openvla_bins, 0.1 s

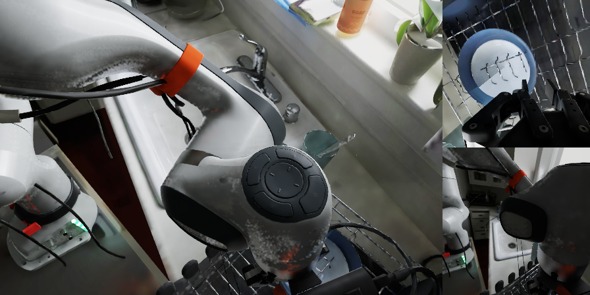R 112 219 528, 17 56 81, -93 36 -5, 33. Camera 932, 0 -58 -82

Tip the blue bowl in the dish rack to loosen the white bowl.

128 128 128 128 128 129 93
